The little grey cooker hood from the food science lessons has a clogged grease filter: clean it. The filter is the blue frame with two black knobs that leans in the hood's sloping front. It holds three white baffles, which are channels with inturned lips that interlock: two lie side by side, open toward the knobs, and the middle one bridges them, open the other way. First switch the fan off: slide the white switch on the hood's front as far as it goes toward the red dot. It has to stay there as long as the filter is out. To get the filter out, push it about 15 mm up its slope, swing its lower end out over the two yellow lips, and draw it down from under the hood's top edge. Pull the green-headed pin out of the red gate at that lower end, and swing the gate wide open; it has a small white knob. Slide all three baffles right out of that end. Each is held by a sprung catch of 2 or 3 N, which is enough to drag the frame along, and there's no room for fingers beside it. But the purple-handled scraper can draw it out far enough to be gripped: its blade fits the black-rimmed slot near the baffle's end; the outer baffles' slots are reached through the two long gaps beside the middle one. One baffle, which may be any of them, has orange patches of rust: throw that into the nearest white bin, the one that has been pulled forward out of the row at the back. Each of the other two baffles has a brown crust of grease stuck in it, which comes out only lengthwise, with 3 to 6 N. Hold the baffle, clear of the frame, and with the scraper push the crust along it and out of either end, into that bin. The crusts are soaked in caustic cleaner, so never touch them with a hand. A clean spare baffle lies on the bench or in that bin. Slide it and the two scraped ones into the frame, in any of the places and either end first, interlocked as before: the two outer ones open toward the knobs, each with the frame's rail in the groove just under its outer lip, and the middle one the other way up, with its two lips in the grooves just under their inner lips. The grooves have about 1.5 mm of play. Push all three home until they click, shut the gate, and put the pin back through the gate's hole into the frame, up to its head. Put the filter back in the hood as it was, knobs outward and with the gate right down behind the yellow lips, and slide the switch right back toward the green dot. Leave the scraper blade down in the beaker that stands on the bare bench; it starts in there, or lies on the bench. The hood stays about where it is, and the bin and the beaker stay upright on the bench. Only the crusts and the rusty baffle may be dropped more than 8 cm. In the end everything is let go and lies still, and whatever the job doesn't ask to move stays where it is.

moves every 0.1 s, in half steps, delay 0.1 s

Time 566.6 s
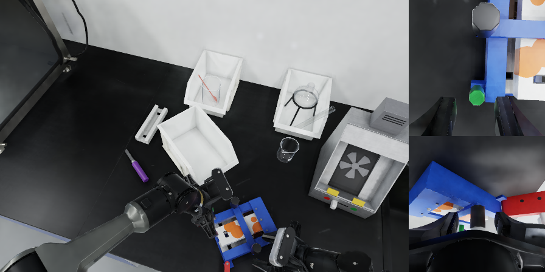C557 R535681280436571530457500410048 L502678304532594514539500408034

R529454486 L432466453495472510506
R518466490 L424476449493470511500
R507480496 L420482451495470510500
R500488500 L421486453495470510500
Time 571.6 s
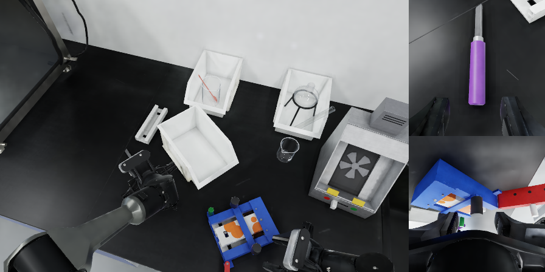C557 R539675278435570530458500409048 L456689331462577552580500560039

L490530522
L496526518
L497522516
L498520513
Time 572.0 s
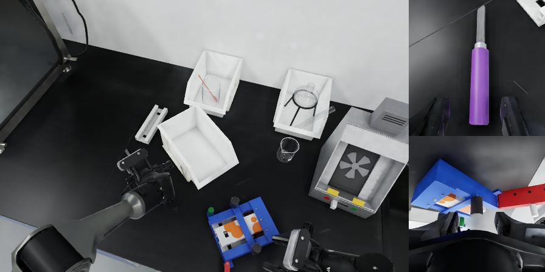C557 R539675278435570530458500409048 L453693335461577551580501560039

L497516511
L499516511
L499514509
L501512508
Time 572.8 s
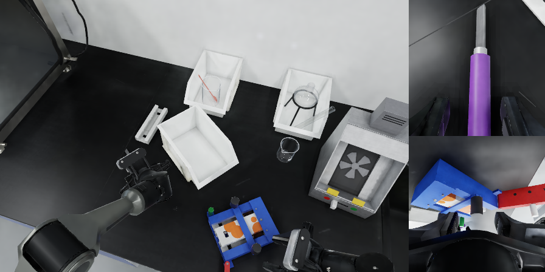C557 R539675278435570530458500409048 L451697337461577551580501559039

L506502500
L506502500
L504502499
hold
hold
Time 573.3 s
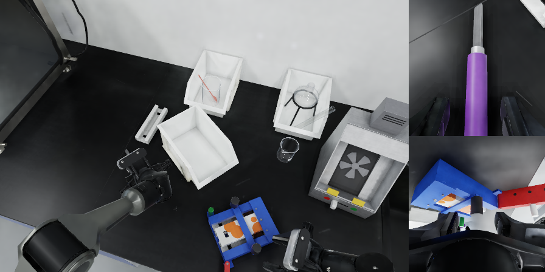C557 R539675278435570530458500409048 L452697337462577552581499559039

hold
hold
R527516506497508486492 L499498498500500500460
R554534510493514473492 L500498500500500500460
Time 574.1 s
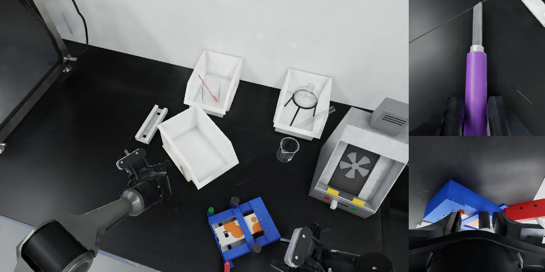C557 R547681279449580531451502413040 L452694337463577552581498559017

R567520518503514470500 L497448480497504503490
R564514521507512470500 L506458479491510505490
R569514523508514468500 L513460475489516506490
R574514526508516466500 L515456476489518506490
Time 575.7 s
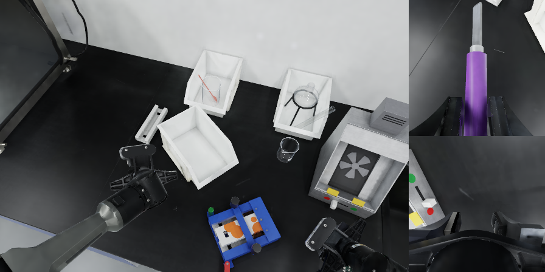C557 R581684289504588547439539431040 L459673324477584550597516519017

R586434562541508457500 L537466477492534501490
R575436559539506460500 L536470482494532500490
R571422563543502458500 L537468479494534500490
R568410570547498457500 L539466477494536500490
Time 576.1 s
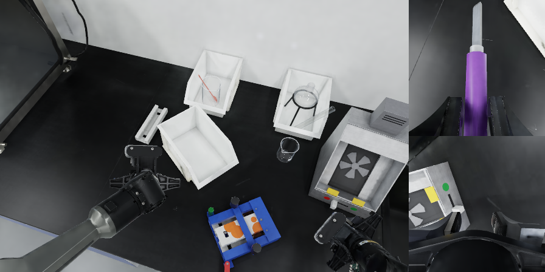C557 R590680293517581556441554440040 L462669320483586548598519502017

R558412565544496462500 L536470482496532499490
R548400568549492463500 L539466479495534497490
R541392573553490463500 L542464475495538497490
R534400565547490465500 L540470480497532497490
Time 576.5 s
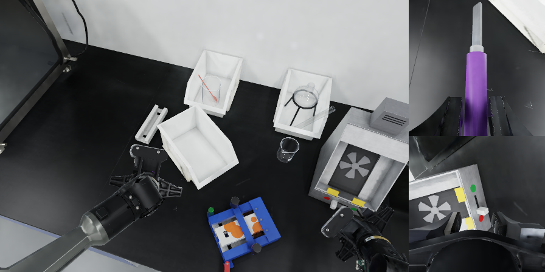C557 R596674299525572565447566447040 L464664316488587547597521486017

R524388566552486466500 L542468480497536497490
R518382566554482465500 L545466477497540497490
R511392559549482471500 L540474482499532496490
R504408549540480476500 L535482491500520494490
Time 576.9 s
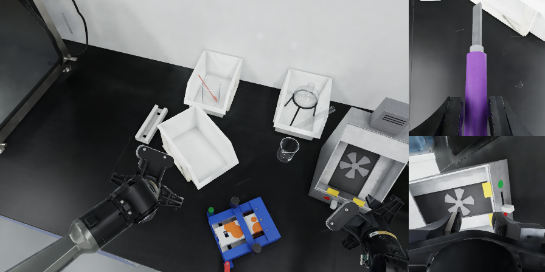C557 R600665305532556576457580459040 L468659311495589545591522465017

R482402552544472479500 L540480487500524494490
R467386559550464479500 L547472478498536494490
R445376563556454479500 L559466470500548494490
R430376557555448482500 L565466468500552494490
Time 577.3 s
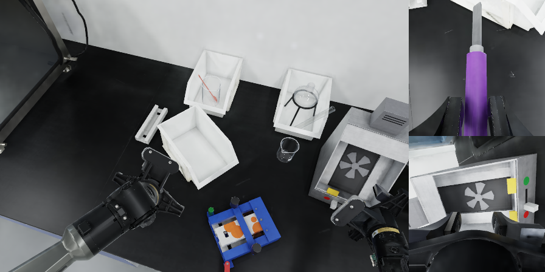C557 R601658309530546584463586466040 L470657308500590544586523454017

R414388545551442487500 L571472466500552494490
R403396537546438491500 L577474466501552491490
R390410524539436496500 L584480466501552491490
R382424512531434498500 L592484465503552491490
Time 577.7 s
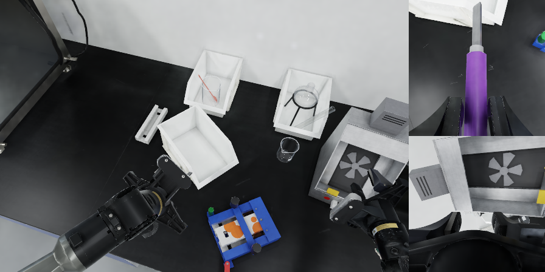C557 R593648315513529595472593476040 L477654302510591541570523432017

R377440499523432501500 L598486465504552488490
R375450487518430504500 L602488464504550488490
R375464474511432507500 L606490463506550485490
R375476466505432509500 L608492462506550485490
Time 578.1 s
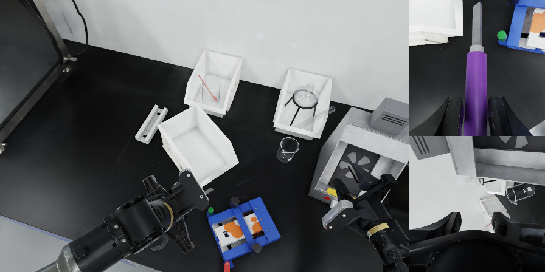C557 R577643315484523596477594474040 L487652295520591536546524415017

R404478471504448507500 L587494475504536486490
R406484464503450508500 L584492474503534484490
R403490456499450509500 L587490469503536484490
R410490458499454509500 L584490472503532482490
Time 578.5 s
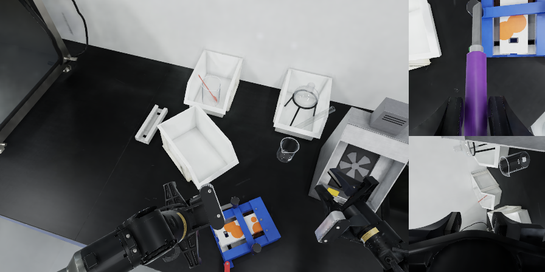C557 R566644311465525590481593467040 L495653290526591533528525407017

R404498452495456510500 L568490484503522482490
R398506446493456511500 L553490495501510483490
R392510441492456513500 L544488500501506483490
R389510438492456513500 L544488500501504483490
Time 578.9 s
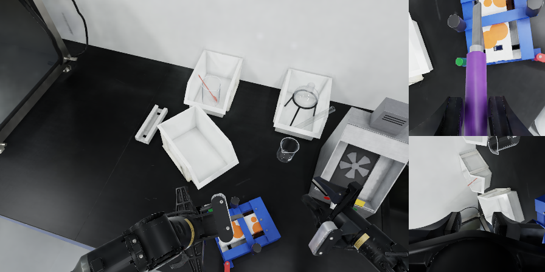C557 R558647307453528584484590460040 L498653288529591531521525406017

R389508434492456513500 L542488501501504483490
R396506434492458513500 L542488501501502483490
R416500444496464512500 L536490501499502485490
R425496447496468512500 L525494500501502489490
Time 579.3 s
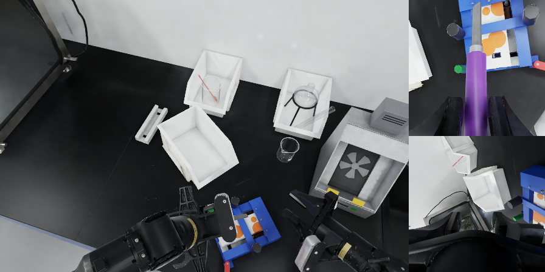C557 R546652300441532574487587452040 L501652288532590531521525405017

R430494449496470512500 L513496500500500494490
R432494449496470512500 L506496500
R437494451498472513500
R443492456498474513500
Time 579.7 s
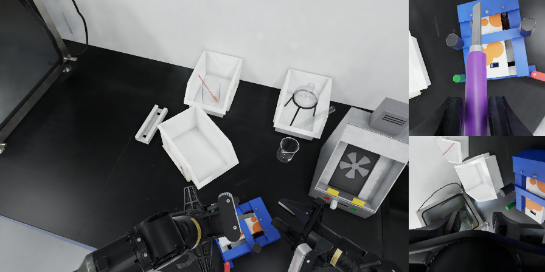C557 R540654296436534569490585449040 L503652288536588530521524405017

R448490458498474513500
R451488461499476511500
R451488461499476511500
R453488461497476511500
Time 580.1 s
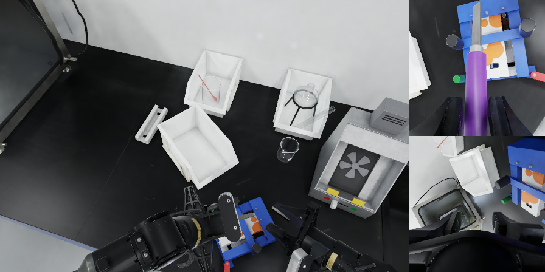C557 R537655293433535566491584447040 L503652288536588531521524405017

R453490461498476513500
R458488463498478513500
R461486466500480513500
R465484470502480512500
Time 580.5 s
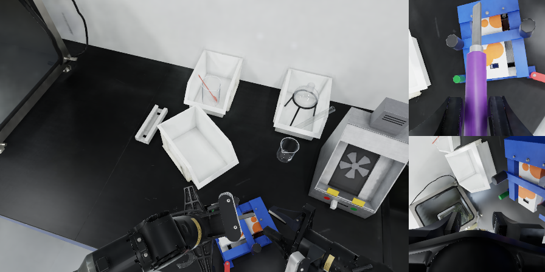C557 R535655292432535564492584446040 L503652288536588531522524405017

R465484472501482510500
R465484472501482510500
R468484473501482510500
R471486476501484510500
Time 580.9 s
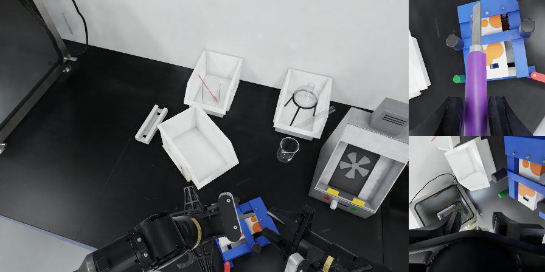C557 R534655291430534563492584446040 L503652288536588531522524405017

R479488482501486508500
R485492486500490506500
R491494492499494504500
R497498497
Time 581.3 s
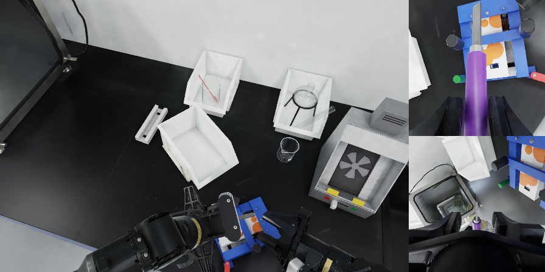C557 R531653288425531558493584446040 L503652288536588531522524405017

hold
hold
hold
R485506513
R472510524
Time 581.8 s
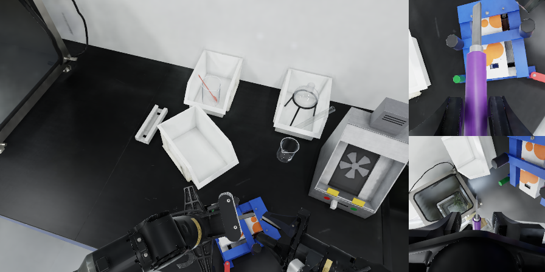C557 R530653288425531558493584446040 L503652288536588531522524405017

R468512532501502497500
R478510535501506497500
R485510532503506497500
R489508529503506497500
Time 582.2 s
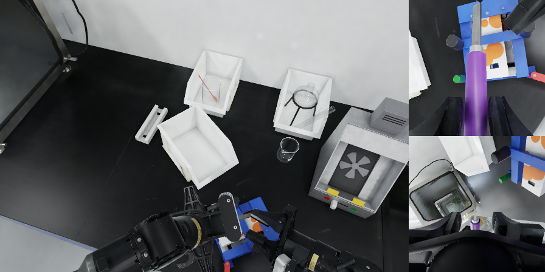C557 R525655290424531556493583444040 L503652288536588531522524405017

R492508526503504497500
R494506525503504497500
R494504525
R494504525504504499500
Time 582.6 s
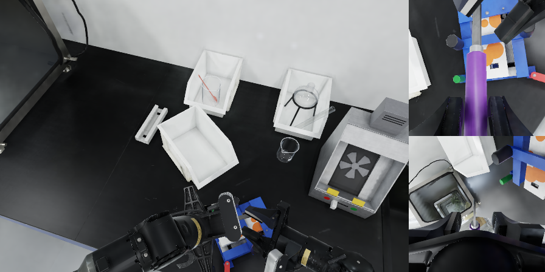C557 R522656292424532556493583444040 L503652288536588531522524405017

R495504523504504499500
R500502519503504497500
R503500516503504497500
R504498513503504497500
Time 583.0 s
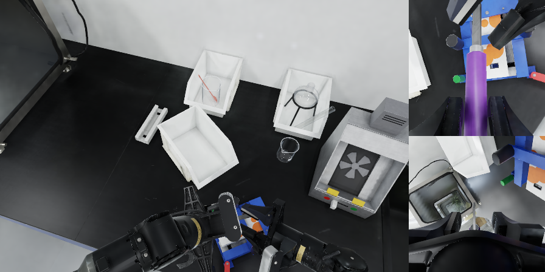C557 R520657294424532556493583444040 L503652288536588531522524405017

R504498513503504497500
R506498513503504497500
R506498513503504497500
R505498509
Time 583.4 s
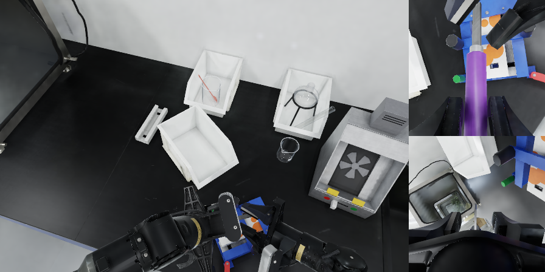C557 R521657295424532557493583445040 L503652288536588530522524405017

R504498505
hold
hold
hold
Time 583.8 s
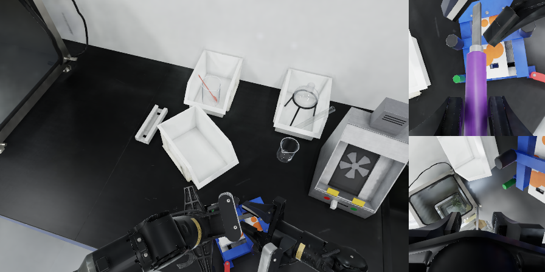C557 R521657295425532558493583445040 L503652288536588530522524405017

hold
R500500500500500500460
R500500500500500500460
R500500500500500500475
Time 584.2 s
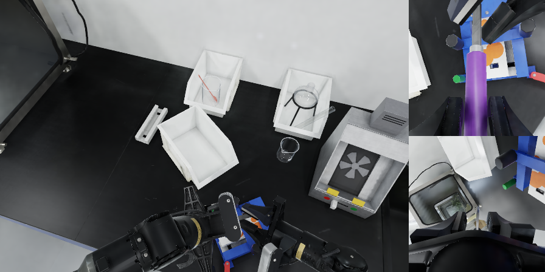C557 R521657295425532558493583445006 L503652288536588530522524405017

R500500500500500500494
hold
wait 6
L500502500500502500527
L498502501500502500527
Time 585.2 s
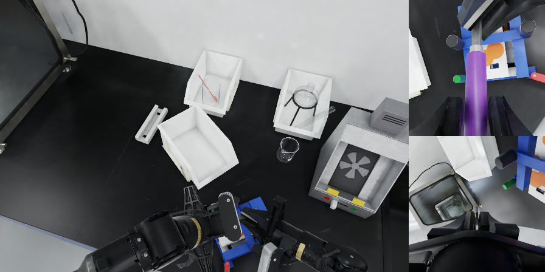C557 R521657295425532558493583445003 L503652288536588531522524405021

L498502501500500500522
hold
hold
hold
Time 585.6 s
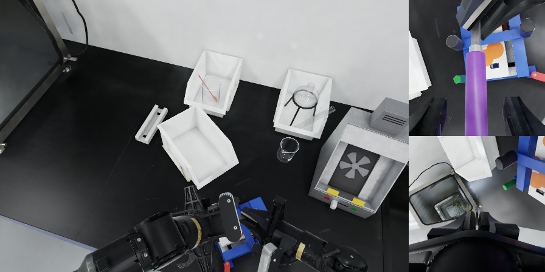C557 R521657296425532558494584446003 L503652288536588531521524405043

hold
L471478489
L441454475501498497500
L444458478508492487500
L461474490515484476500
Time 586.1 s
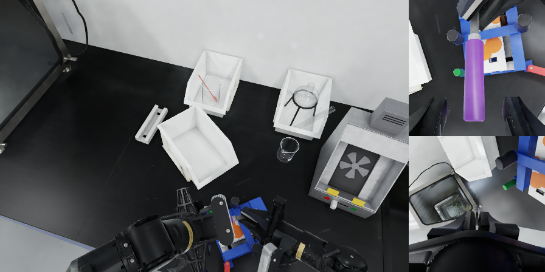C557 R521657296425532558494584446003 L497646284538587532523524406043

L484494503518480466500
L497500511520480460500
L506498511519484456500
L509496508518488452500
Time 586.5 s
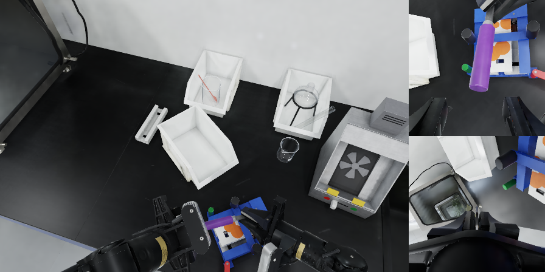C557 R521657296425532558493583445003 L493647284547577542538526411043

L511494507513492451500
L510494505511494450500
L510494505506496449500
L510494505502498449500
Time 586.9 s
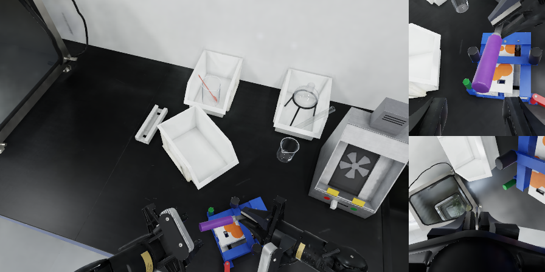C557 R521657296425532558493583445003 L493649284563559551551518416043

L512492504498502448500
L511492501493504448500
L510492499487506449500
L510492499484508451500
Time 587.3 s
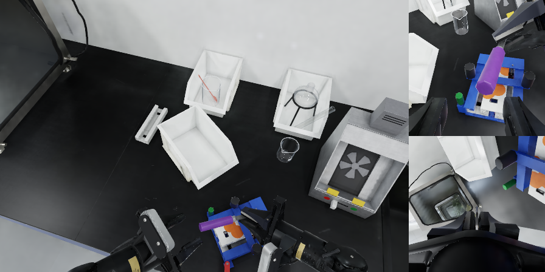C557 R521657296425532558493583445003 L492649285575542550556499417043

L511494496479512454500
L510496492475514456500
L510500492470514460500
L509504495467514463500
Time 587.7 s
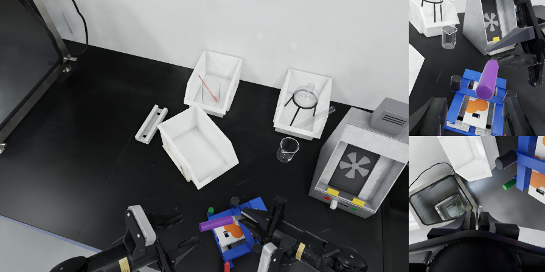C557 R521657296425532558493583445003 L492649285585530544551480416043

L507506496465516463500
L504506494461516466500
L505504496473512475500
L508502497483506487500
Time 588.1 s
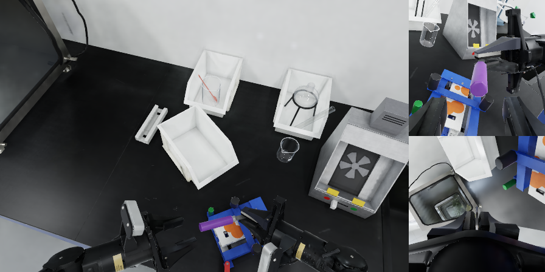C557 R521657296425532558493583445003 L492649283592521534540457419043

L507502502493502492500
L506502506494500496500
L506502506496500495500
L506502506496500495500
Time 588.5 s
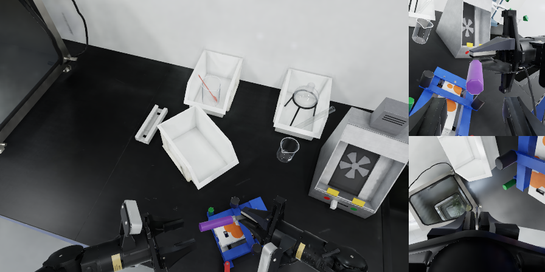C557 R521657296425532558493583445003 L492650283593520531537453420043

L506498506
L504496505
L501496504
L501496504
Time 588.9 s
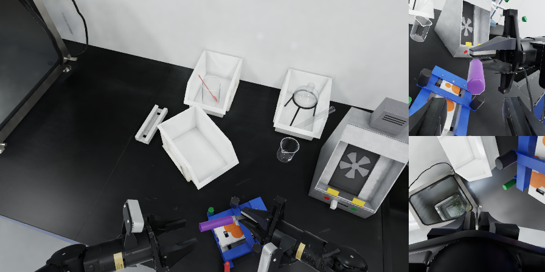C557 R521657296425532558493583445003 L493650283593519531536450421043

L501496502
hold
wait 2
L520500508
L535502511
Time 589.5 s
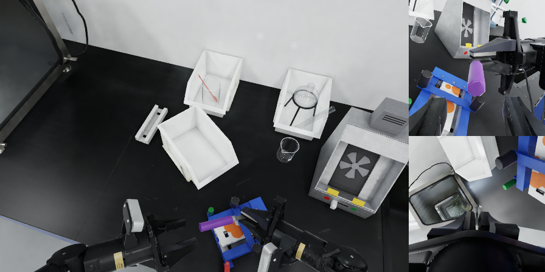C557 R521657296425532558493583445003 L493650284593519531536451421043

L542504513
L535508511
L528508510
L523508507
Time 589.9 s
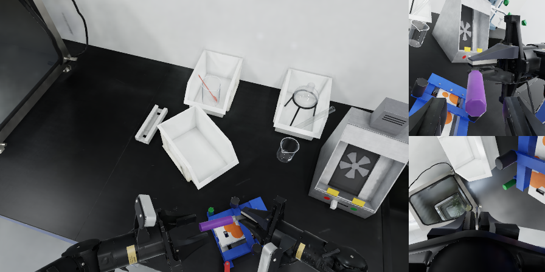C557 R521657296425532558493583445003 L499650286593518531536450421043

L520506504
L518506503
L518504503
L518502503
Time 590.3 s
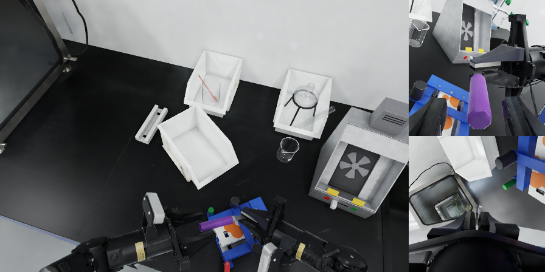C557 R521657296425532558493583445003 L502652287593518531536450421043

L517502501
L512500498
L505498496
L503498495
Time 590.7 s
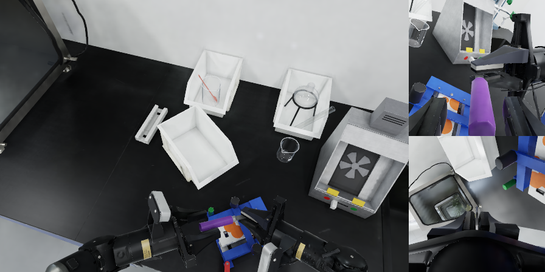C557 R521657296425532558493583445003 L504652288593518532537450422043

L502496493
L502496493
L500496494
L501496496
L501494496
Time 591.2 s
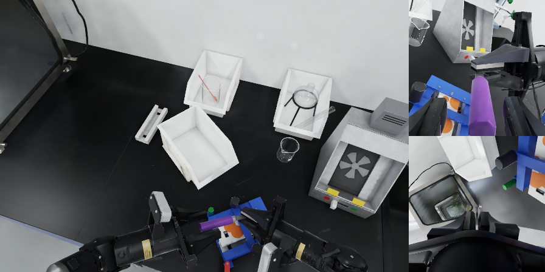C557 R521657296425532558493583445003 L505653288593519532537450422043

L501494496
L499494496
hold
hold
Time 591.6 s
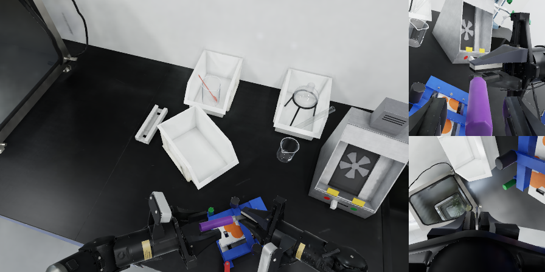C557 R521657296425532558493583445003 L505652288593519532537450421043

hold
hold
hold
L500502500499500498460
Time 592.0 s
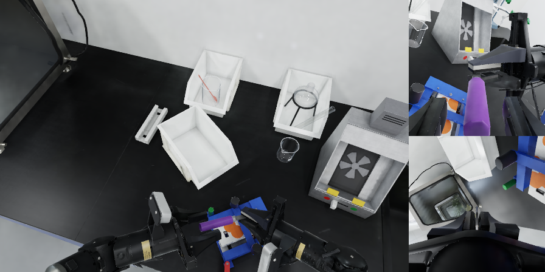C557 R521657296425532558493583445003 L505652288593519531536451421043

L500502500499500498460
L500502500499500498470
L500502500499500498483
L500502500500500500483
